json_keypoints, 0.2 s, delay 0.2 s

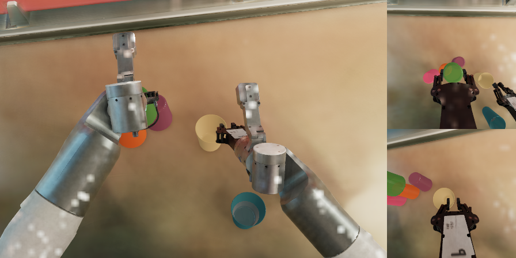R 580 -120 114, 71 9 -70, -1 -99 -14, 22. L 651 84 196, 58 -1 -82, -1 -100 1, 57. Camera 177 32 974, 43 -7 -90, -16 -99 0
{"right": {"points": [495.7, -131.0, 198.2, 580.6, -99.2, 116.9, 580.2, -140.3, 111.0]}, "left": {"points": [581.9, 85.6, 294.4, 650.6, 45.7, 196.5, 651.5, 123.0, 196.1]}}

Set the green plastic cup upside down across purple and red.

{"right": {"points": [502.8, -130.3, 186.5, 587.7, -97.9, 105.4, 587.3, -139.7, 99.3]}, "left": {"points": [594.8, 85.0, 285.5, 663.5, 53.0, 187.4, 663.9, 115.1, 187.1]}}
